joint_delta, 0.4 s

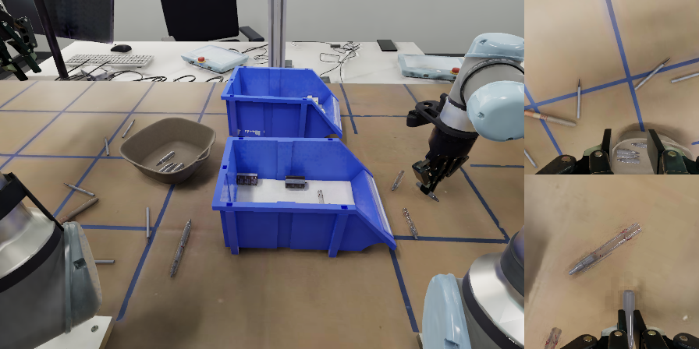R joints 74 -80 133 -143 -90 -40, 433 -359 30, 0 0 -100, 41 -91 0, 9. L joints -55 -100 -92 -86 79 -39, 530 522 254, 0 -23 -97, 97 -26 6, 34. Camera -68 -18 508, 74 5 -67, 5 -100 -2

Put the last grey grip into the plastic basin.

R500468488544500584491 L500500500500500500499
